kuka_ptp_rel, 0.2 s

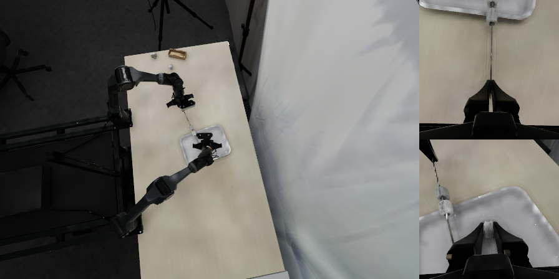R joints 28 154 -128 41 52 -73, 478 71 23, 9 62 -78, 99 -17 -2, 20. L joints 7 114 -74 -22 56 98, 367 291 46, 5 -31 -95, -97 -24 3, 2. Camera 432 -265 1200, 5 28 -96, 98 -18 0

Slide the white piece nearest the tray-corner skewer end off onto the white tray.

R: PTP_REL {A1 -0.09, A2 0.92, A3 -1.46, A4 -0.19, A5 0.75, A6 0.39}
R: GRIP(43.7)
L: GRIP(0.0)
